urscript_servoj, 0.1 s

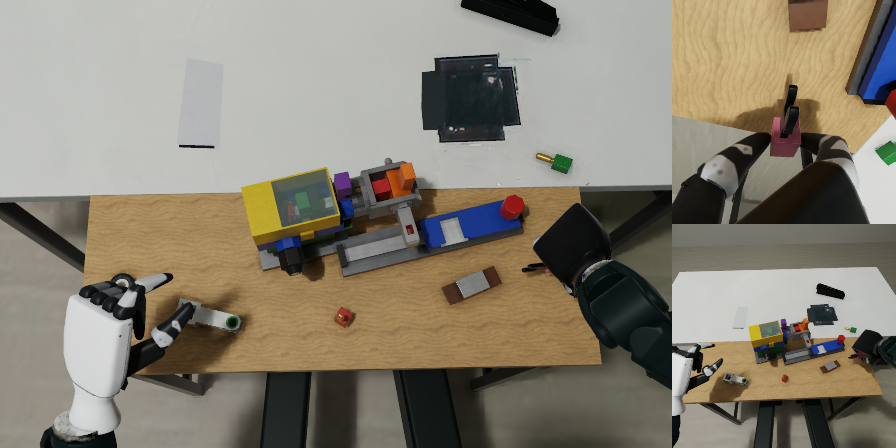R joints -42 -56 47 -24 -56 16 58, 418 -265 65, 10 -22 -97, 94 34 2, 19, tips 7 76 187, 23 117 185, 7 87 132, -14 98 127, -34 112 121. L joints 5 47 -15 -44 28 16 29, 335 219 239, 62 -78 -7, 58 40 71, 36, tips 10 98 185, 0 140 196, 15 94 146, 37 102 140, 57 114 131. Camera 180 39 1017, 29 0 -96, 1 -100 0
servoj([-0.7334, -0.9856, 0.8179, -0.4117, -0.9805, 0.2718, 1.0111]) # right
rq_move(206) # right
set_thumb([0.007, 0.076, 0.187]) # right
set_index([0.023, 0.117, 0.185]) # right
set_middle([0.007, 0.087, 0.132]) # right
set_ring([-0.014, 0.098, 0.127]) # right
set_little([-0.034, 0.112, 0.121]) # right
servoj([0.0939, 0.8200, -0.2662, -0.7598, 0.4863, 0.2812, 0.5081]) # left
rq_move(161) # left
set_thumb([0.010, 0.098, 0.185]) # left
set_index([0.000, 0.140, 0.196]) # left
set_middle([0.015, 0.094, 0.146]) # left
set_ring([0.037, 0.102, 0.140]) # left
set_little([0.057, 0.114, 0.131]) # left

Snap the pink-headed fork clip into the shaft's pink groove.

servoj([-0.7418, -1.0122, 0.7656, -0.3918, -0.8564, 0.2330, 0.9602]) # right
rq_move(255) # right
servoj([0.0200, 0.7183, -0.3395, -0.8135, 0.6503, 0.3898, 0.4185]) # left
rq_move(149) # left
set_index([0.000, 0.139, 0.196]) # left
